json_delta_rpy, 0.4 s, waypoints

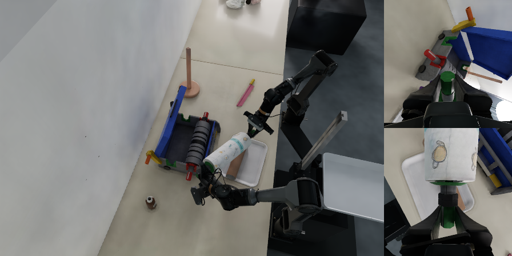R 198 -92 129, 21 36 -91, 85 -53 -2, 23. L 390 208 195, 54 -56 -63, 44 -45 77, 23. Camera 316 639 1234, 13 -52 -84, -97 -25 0

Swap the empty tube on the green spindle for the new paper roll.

{"right": {"position": {"x": -9.0, "y": -0.5, "z": -4.7}, "rotation": {"roll": 9.5, "pitch": 16.2, "yaw": 5.8}, "grip": 0.00}, "left": {"position": {"x": 0.6, "y": -0.2, "z": 4.1}, "rotation": {"roll": -4.9, "pitch": -9.7, "yaw": -2.7}, "grip": 0.00}}
